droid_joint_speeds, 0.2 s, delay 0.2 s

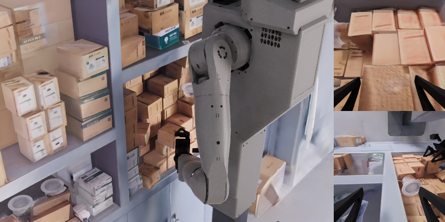R joints 52 -82 -50 153 3 33 91, 238 -273 501, 0 4 -100, 3 100 4, 90. L joints -28 25 -31 -100 -89 -8 -28, 301 -12 166, 68 -73 1, 0 0 -100, 89. Camera -806 1328 1284, 58 -65 -49, -75 -67 0

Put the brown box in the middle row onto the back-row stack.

[0.00, 0.00, 0.00, 0.00, 0.00, 0.00, 0.00, 0.01, -0.18, 0.07, 0.16, -0.10, 0.12, 0.07, -0.02, 0.00]
